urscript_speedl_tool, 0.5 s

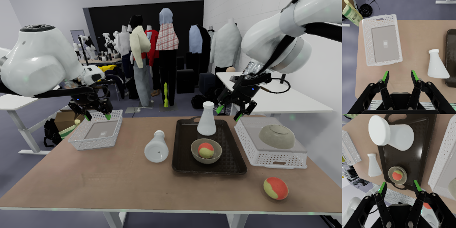R 220 320 544, -45 89 1, 89 45 -5, 82. L -311 295 528, 0 93 36, 100 0 1, 74. Camera 496, -2 48 88, 100 5 0

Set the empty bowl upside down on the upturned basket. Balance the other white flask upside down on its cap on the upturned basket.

speedl(in_tool([0.006, -0.123, 0.093, -0.21, 0.10, -0.05]), a=5) # right
rq_move(31) # right
speedl(in_tool([0.000, 0.000, 0.001, 0.00, 0.00, 0.00]), a=5) # left
rq_move(43) # left
